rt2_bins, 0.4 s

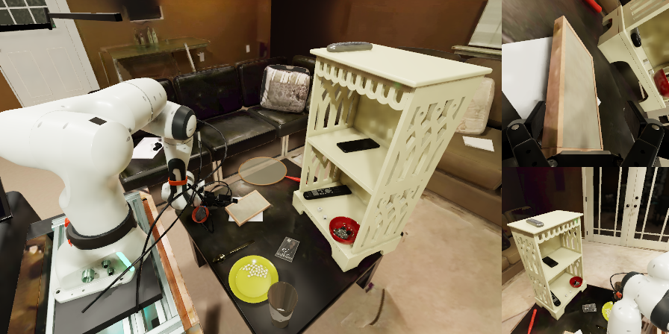R 461 296 63, 86 -36 -36, 7 -63 78, 88. Camera 101 -499 915, 40 70 -59, 86 -51 -2

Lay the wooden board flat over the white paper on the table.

0 125 154 137 129 129 128 0
